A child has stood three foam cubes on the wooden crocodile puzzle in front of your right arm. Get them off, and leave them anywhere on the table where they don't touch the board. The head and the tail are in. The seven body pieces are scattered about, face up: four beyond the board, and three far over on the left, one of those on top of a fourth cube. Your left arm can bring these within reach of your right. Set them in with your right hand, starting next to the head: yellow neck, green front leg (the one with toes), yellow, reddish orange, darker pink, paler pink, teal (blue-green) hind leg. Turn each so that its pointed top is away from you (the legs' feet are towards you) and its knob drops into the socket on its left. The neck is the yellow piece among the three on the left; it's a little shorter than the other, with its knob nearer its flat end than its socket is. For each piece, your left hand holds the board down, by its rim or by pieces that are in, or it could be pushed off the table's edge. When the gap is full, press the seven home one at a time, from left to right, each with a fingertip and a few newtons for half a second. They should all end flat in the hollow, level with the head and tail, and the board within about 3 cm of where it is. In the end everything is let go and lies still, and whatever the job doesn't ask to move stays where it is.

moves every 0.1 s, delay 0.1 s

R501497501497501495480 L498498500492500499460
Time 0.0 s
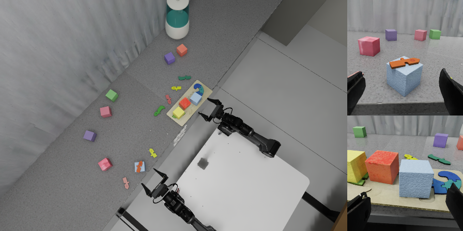C574 R549828359421521557557493582098 L464822251427508568568500573098

R501495502494501491480 L497496500485500497460
R501491503491502487489 L495493501479501496460
R500487505491502487500 L494483502479502498478
R500487506492503486500 L493480503480503498491
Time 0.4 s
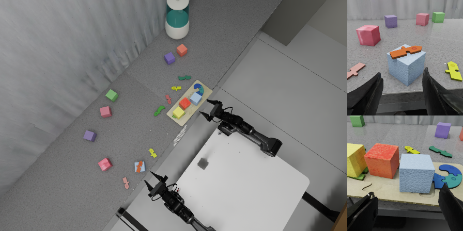C574 R550828358424534555556494582079 L463825251429525566569509572048

R500488507492503486500 L493480504480504498500
R500489509492503486500 L492481504480505497500
R499490509492503485500 L492482505479506497500
R499491510491502485500 L492484506480508496500
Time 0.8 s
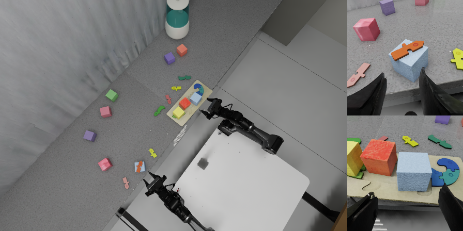C574 R549825360431551552558495582079 L461823251433544560572523565043

R498491510491503485500 L492485507480509495500
R498492510491502486500 L492485508481510495500
R497494510490502486500 L492486510482511494500
R497495511490501485500 L492487510484511493500
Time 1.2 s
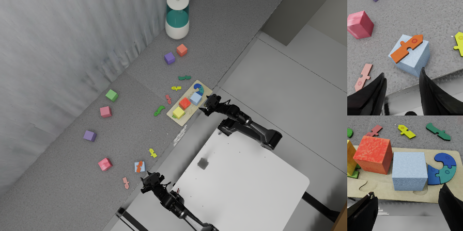C574 R549823362442566547559495581079 L459822253441562552580533550043

R497496510489502486500 L492488510484511492500
R497497510489502486500 L492489511485512491500
R497498509488502486500 L492490511485512491500
R498499510488502486500 L493492511486513490500
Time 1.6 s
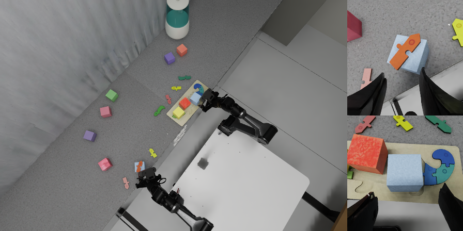C574 R547822366454579539560495580079 L455821255453576544588535532043

R499499509488502486500 L494493510486514489500
R500500509488501486500 L495493509488514489500
R501501507489501487500 L497493509490513490500
R502502505490501489500 L499494508492511491500
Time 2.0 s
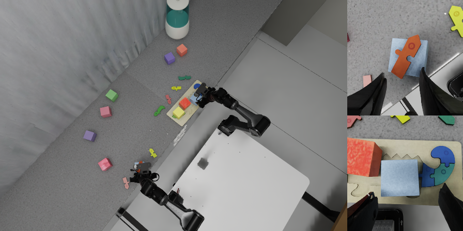C574 R544822370467590529561497579079 L451822258468588535595529513043

R503500502491501491500 L500493507494510491500
R504500502492501491500 L501493506494509491500
R505500501491501491500 L502493505495510491500
R506500500492500492500 L504492504496508492500
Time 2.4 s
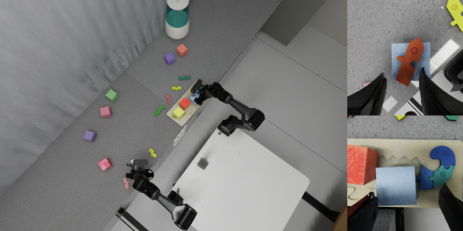C574 R542823373475594522561498579079 L448823260478593529597523500043

R508499497494500494500 L507491503498505494500
R509498494496500496500 L509489502500502495500
R509497493497500497500 L510488501502501496500
R509496493498500497500 L510488500502501497500
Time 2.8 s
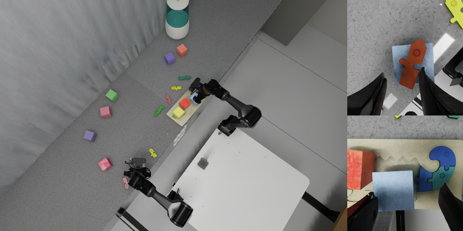C574 R542824375479596518562499579079 L447824261483595527598519494043

R509496493498500497500 L510489501502501497500
R508497494 L510489501502501497500
R506497496 L509490500
R503497498 L507493499
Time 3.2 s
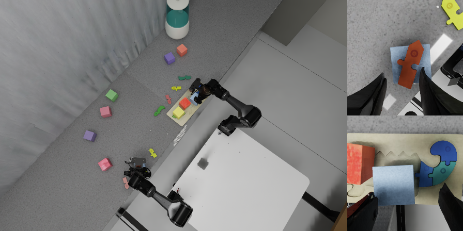C574 R544824373481597516562499579079 L449822261486595528598517494043

R502497499 L505495499
L502498500
hold
hold
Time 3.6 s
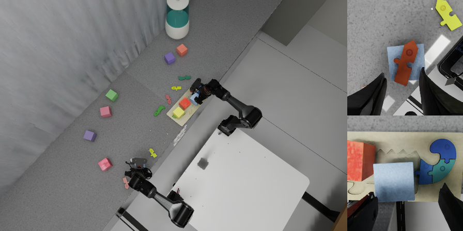C574 R544823373481597516562499579079 L450821261486595528598516494043

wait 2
R494503495499500500500 L499497499502493499500
R489506490498500499500 L499494498504487498500
R488511490497500498500 L498496499504484497500
R490515492497499496500 L498500500503484495500
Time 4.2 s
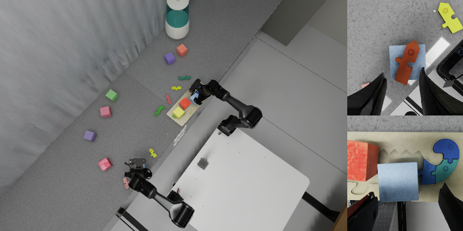C574 R542823370480597515562501578079 L449820261485594529599515503043

R495517497497499496500 L498507502500489494500
R497517500498499496500 L498511503498493494500
R498516501498499496500 L498514503497496494500
R499514500498499497500 L499513502497498495500
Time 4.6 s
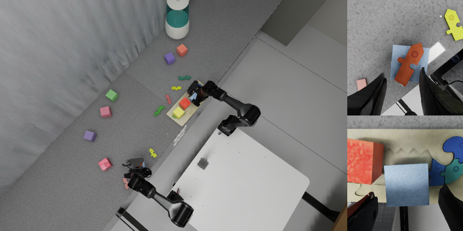C574 R541826370483598512562501579079 L449821261487595528599510512043

R500514500498499497500 L499511501497499496500
R500515500498499496500 L499510501497499496500
R500516500498499496500 L500510501497499496500
R500515499498499496500 L500510501497500496500
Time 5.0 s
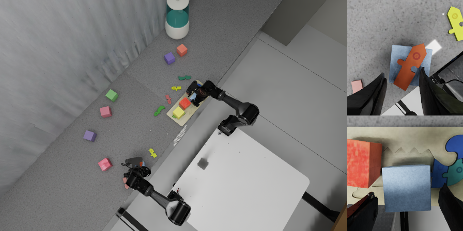C574 R540829370486598510562501578079 L448824261491596525599506514043

R500512499499499497500 L501508500498500497500
R500509499 L501505500
R501508499 L502503500
R501507499 L502503500
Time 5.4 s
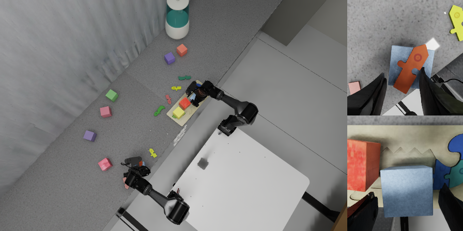C574 R540831370486599510562501579079 L448826262492597524599505514043

R501507499 L502503499
R501507499 L501503499
R501506499 L502503500
R501503499 L502502500
L501501499
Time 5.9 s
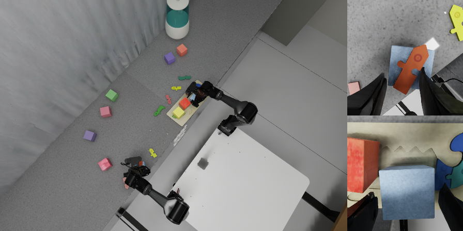C574 R540832370488599509561500579079 L448826262493597524599504514043

L501501499
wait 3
L500502499
L500502499
R500500500500500500465 L500502499500500500470
R500500500500500500465 L500501500500500500470
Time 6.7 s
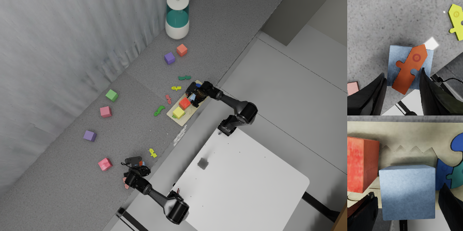C574 R540832370488599509561500579065 L449826262493597524599503514030

R500500500500500500479 L499501500500500501483
R500500500500500500491 L499501500500500501492
R500500500500500500491 L499500500500500501492
R500500500500500500491 L499500500500500501492
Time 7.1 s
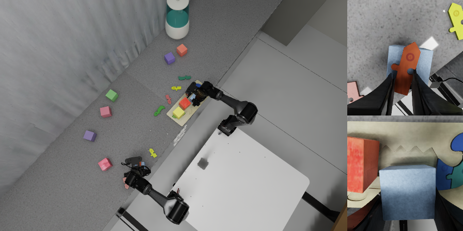C574 R540832370488599509561500579054 L449827261494597524599503514022

R501494501500500501490 L500488502503499504490
R501487501501500502490 L501477504505498508490
R507482508503500503490 L505475517506492506490
R512476514505500504490 L508479530505487502490
R519476523506500504490 L510485540504482498490
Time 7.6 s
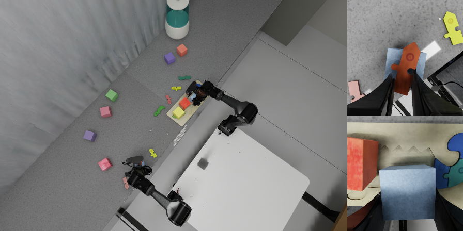C574 R541830371487599510561500579054 L451822264489596526598506518022

R523478528506500503490 L510490543503480496490
R520483524505500503490 L507494534502483497490
R520485525505499502490 L507495534502483498490
R521485527505499502490 L507494537502482498490
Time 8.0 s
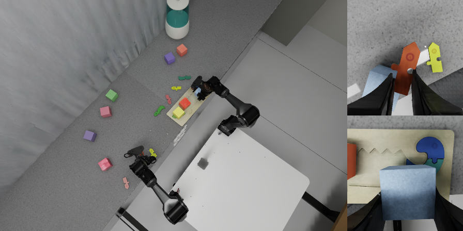C574 R549826379486598516562496578054 L455821276489596526593501537022

R518486524504499502490 L506494534502484499490
R518487525504500502490 L506496535503483500490
R519489527503500501490 L507498537503482500490
R517491525 L506498534503484501490
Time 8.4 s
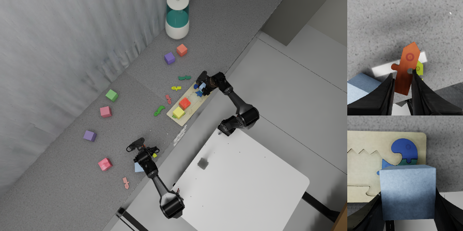C574 R556823387486597520562493578054 L460821287488597523585498553022

R518492527502499500490 L505498537505484501490
R519493528 L506498539506483502490
R517493525502499501490 L504496536506485503490
R518494527 L504496537507484503490
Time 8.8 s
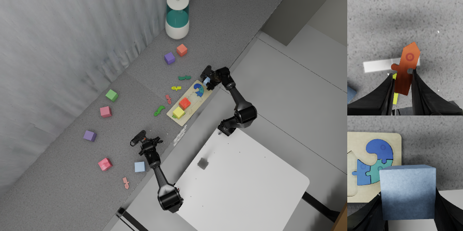C574 R564822397488597522561490578054 L465825300486597521572495570021

R519495529502500501490 L505495539507483503490
R517495526 L504494536507484503490
R518496527502500501490 L505493537508484503490
R519495530 L505492539508483503490
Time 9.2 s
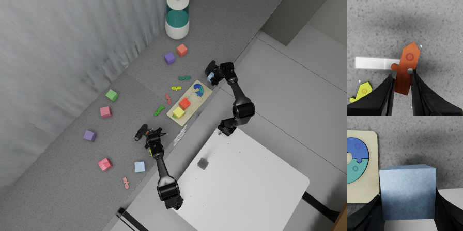C574 R570823404489597522561489578054 L468828310483596521560493580021

R517495528 L503491536508485503490
R517497528502500501490 L504491537508484503490
R517498527 L504490535508485503490
R516497526 L504488533508485503490
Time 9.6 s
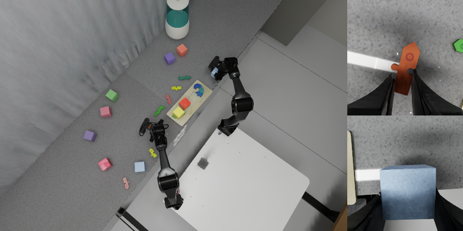C574 R577824412490597521561489578054 L472831322480596521544489589021

R513498522 L502488527507488503490
R509498518502500502490 L499488521507490504490
R506497515502500502490 L497487516506492504490
R504495513502500503490 L497485513506493505490
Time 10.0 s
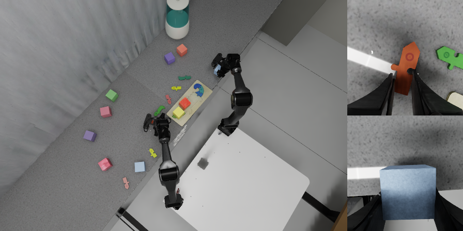C574 R583828418491598519561491579054 L476835331478595521530486594021

R503494511503500503490 L496483512506495505490
R502493509503500503490 L495481510506496505490
R501492508503500503490 L494480509505497504490
R501491509503500503490 L494479509505497505490
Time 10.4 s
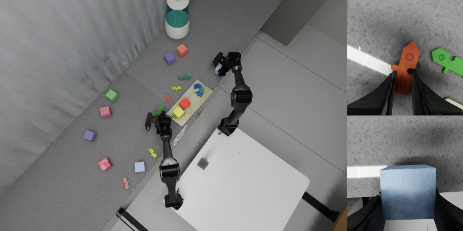C574 R584830420491598517561492579054 L477837334477595521524485596021

R501491509503501503490 L495479508505497505490
R500491508503501502490 L495479506505498505490
R499490505503501502490 L494477504505499505490
R499488503504500503490 L492476502505499505490
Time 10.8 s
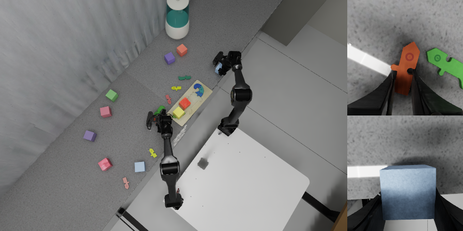C574 R585831422491598517561492579054 L478838336476595521522485596021

R498487503504500503490 L491475501505500505490
R498487503504500502490 L492474501505500505490
R498487503504501502490 L492475501505501505490
R498488502503501502490 L492475501505501505490
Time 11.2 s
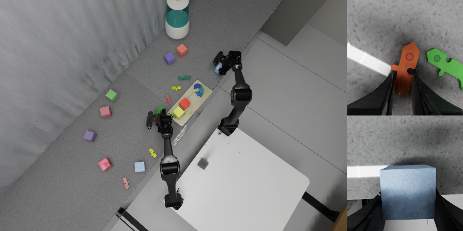C574 R585831422490598517561492579054 L478838337476595521521484597021

R498490501503501502490 L493477500504501504490
R499492500 L495482500503500503490
R500496499 L497490500
L498497500
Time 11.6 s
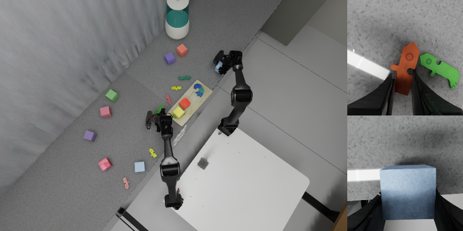C574 R585828423489597520562491578054 L476832337473593524522481596021

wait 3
R500505500498499500490 L500506501
R500508500 L500511501498500500490
R500510500497500500490 L500514501
R500510500497500500490 L500513501
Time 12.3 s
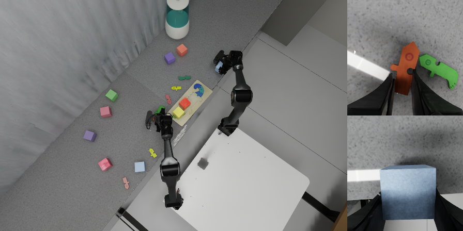C574 R585828423489597520561491579054 L476833337472593524522482596021

R500511500496500500490 L500513502498500499490
R500512500496500500490 L501514502498500499490
R500512500496500500490 L501515502497501499490
R500512500496500500490 L501515503
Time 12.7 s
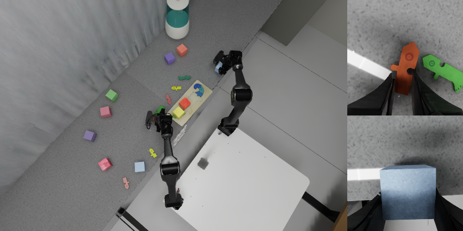C574 R585830423489598518561493579054 L476836337472594521522484596021

R500511500497500500490 L501513503
R500508500 L501509502
R500507500 L501507502
R500506500 L501506501
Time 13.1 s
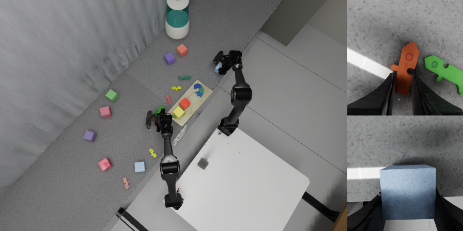C574 R585831423489598517561494579054 L476837337472594521522485596021

R500506500 L501506501
R500506500 L501507501
R500505500 L501506500
R500503500 L500505500
L501502500
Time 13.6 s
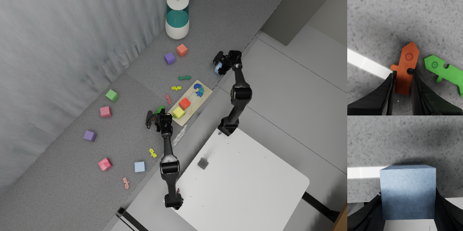C574 R585832423489598515561495579054 L476839338473594521522485596021

hold
hold
hold
R500501500500500500519 L500500500499500500515
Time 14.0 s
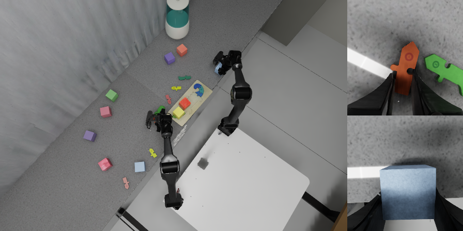C574 R585832423489598515561495579054 L476839338473594521522485596021

R500500500500500500519 L500500500499500500515
R500500500500500500513 L500499500499499500510
L500498499
L499498499
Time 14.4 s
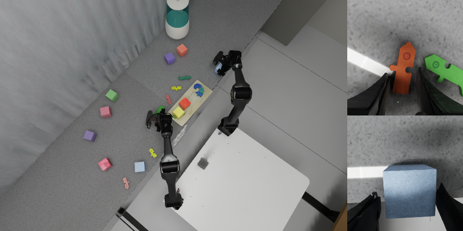C574 R585832423489598515561495579071 L476839338473594520523486596034

hold
R498486498504500500500 L500495498501500500500
R497471496508500500500 L500491498502501500500
R496467495510500500500 L500490498
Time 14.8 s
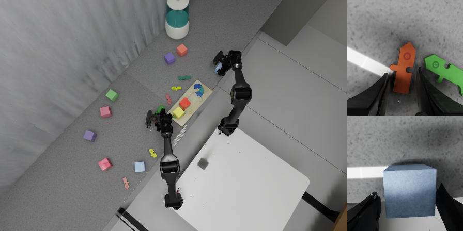C574 R585831423489598516561494579071 L476839338473594520522486596034

R486471486507501502500 L500487491501503500500
R476480477504501503500 L500486484500506500500
R474488476501501503500 L500488483499506500500
R471493474500502503500 L498490480498507499500
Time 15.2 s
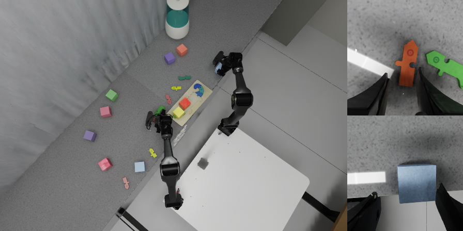C574 R581823419487596524561489578071 L476835335474594521526486596034

R469496472499502503500 L498492476497509499500
R468498469498502503500 L498493472496511499500
R466498469498502503500 L498494470496511499500
R467498469498503503500 L498496471496512498500
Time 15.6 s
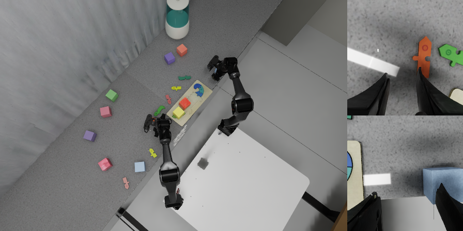C574 R570822409484596522563492577071 L475831325477595520536489593034

R467499469497503503500 L498498471495511498500
R468500469497503503496 L499500471495512498500
R469500468497502502500 L499501470495512498500
R469501468497502502500 L500503470495511497500
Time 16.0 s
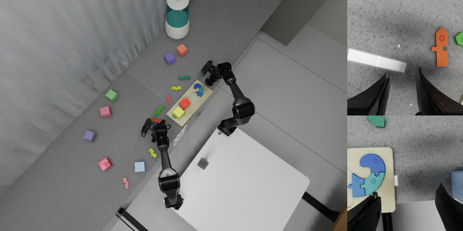C574 R560821400481596521565496576069 L474829317481596518547492588034

R469501468497502501500 L500505470495511497500
R470501468497503501500 L500507469495511497500
R471501469498503500500 L500508469495512497500
R472501469498503500500 L501509470495512496500
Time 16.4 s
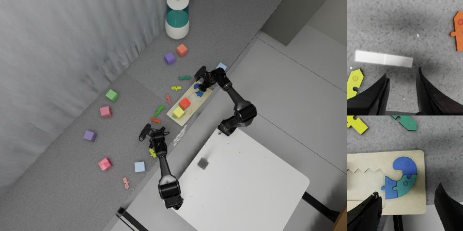C574 R549820390478596519567501575068 L473828307485597516557496582034

R472502470498503500500 L501510471496512496500
R472502471498503500500 L501511471496511496500
R471502471498502500500 L501512471496512496500
R472501472499502500500 L501513472496512496500
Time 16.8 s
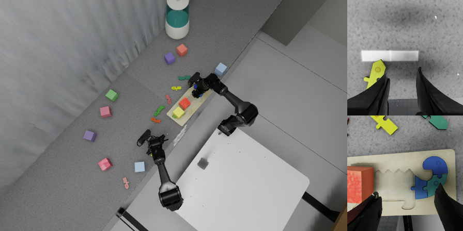C574 R538820379477596516568504573068 L472829297489598514568497574034

R473500474500502499500 L501513474496511495500
R481500484 L502512482497508496500
R483500488501502499500 L503511486498506496500
R485501491 L503512487498505496500
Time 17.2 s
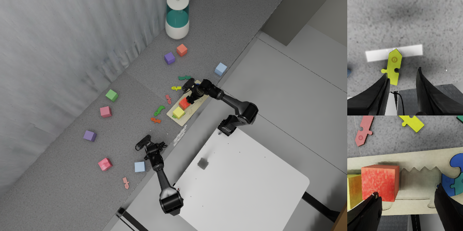C574 R530820370476596515569506572068 L471830288492599513576498565034

R485501491501502499500 L503512488498505496500
R487502493 L503512489497504496500
R489502496 L503511492498503496500
R491502498 L504511494498502496500
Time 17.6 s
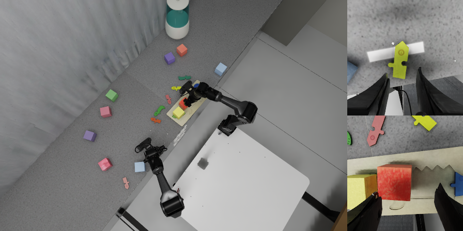C574 R526820365475596514570508571068 L471830284493599512580498560034

R491501500 L504511494498502495500
R491501500 L504511494497502495500
R491501500502501498500 L504511494497502495500
R493502500 L505512494497501496500
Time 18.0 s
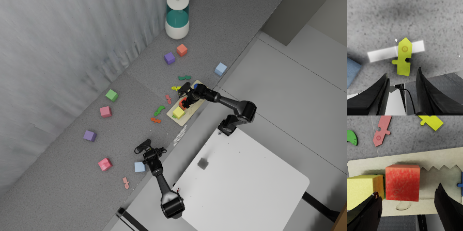C574 R523819363475596514571508570068 L470830282494599513582497558034

R495502502 L506512496497501496500
R497502504 L506511498497500496500
R498502505502500498500 L505511499498499496500
R499502505502499498500 L505511500498499496500
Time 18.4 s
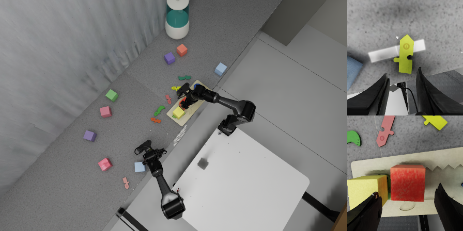C574 R522819362475596514571508570068 L471830281495599512583497556034

R499502505503499498500 L505511500498499496500
R499501504 L503509501498499496500
R499500503 L502507501498499497500
R500500502 L501504501
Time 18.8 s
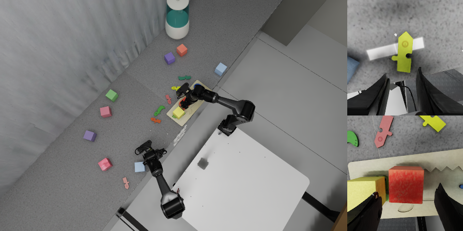C574 R522820363477596516571505570068 L472832281498599511582496557034

hold
hold
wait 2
R497508501498503498500 L499507501498500499500
R495516501497505496500 L499514502495500497500
